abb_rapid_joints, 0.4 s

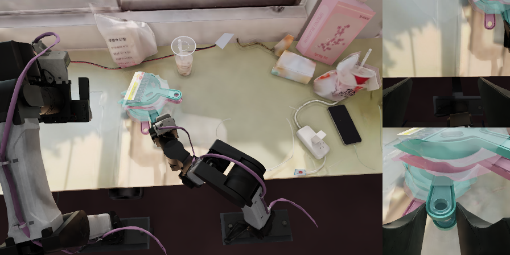R joints 51 116 38 75 27 2, 352 87 75, 91 41 -5, 41 -91 -1, 37. L joints 10 86 111 -86 5 11, 281 275 305, 49 1 -87, -2 -100 -2, 87. Camera -6 -15 873, 38 -2 -92, -5 -100 0
T_ROB_R: MoveAbsJ [51.3,115.7,37.7,74.7,27.4,2.0], vmax, fine, tool0;
T_ROB_R: g_MoveTo 36.7;
T_ROB_L: MoveAbsJ [10.4,85.6,111.0,-86.3,4.5,10.7], vmax, fine, tool0;
T_ROB_L: g_MoveTo 87.0;

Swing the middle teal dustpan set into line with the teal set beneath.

T_ROB_R: MoveAbsJ [45.3,111.9,32.9,78.4,11.2,0.0], vmax, fine, tool0;
T_ROB_R: g_MoveTo 21.3;
